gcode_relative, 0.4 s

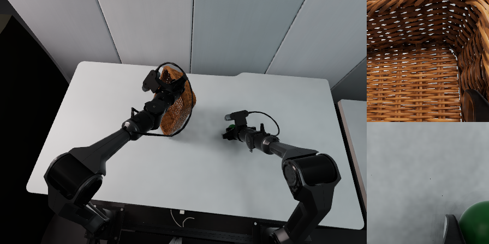R 418 -165 33, 53 19 -83, 33 -94 0, 41. L 471 74 271, 84 -27 -47, 27 -54 79, 12. Camera 14 16 886, 44 5 -90, 10 -99 0

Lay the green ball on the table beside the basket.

T1 G91 G1 X-18.3 Y36.3 Z15.4 A0.1 B0.1 C5.3 S20.2
T2 G91 G1 X-0.1 Y-0.1 Z0.4 A0.0 B0.0 C0.0 S0.0
